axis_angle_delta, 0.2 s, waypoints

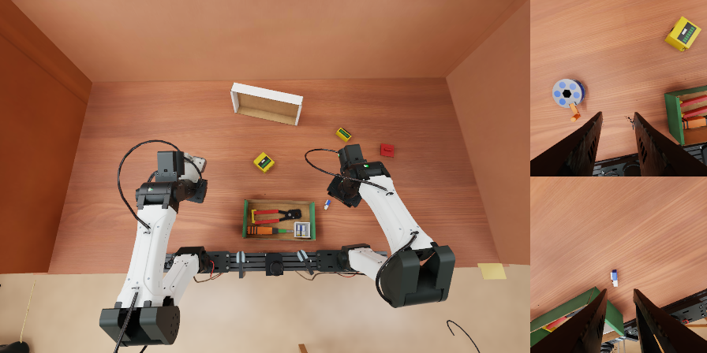R 212 -227 88, -1 -2 -100, -57 -82 2, 35. L 234 240 150, 33 -8 -94, -25 -97 -1, 41. Camera 39 25 878, 30 0 -95, -1 -100 0

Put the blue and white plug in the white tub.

right position: -0.7 1.8 -0.6; rotation: 0.47 -0.14 0.87 4.4; gripper: 3.6
left position: 0.0 0.0 0.0; gripper: 4.0
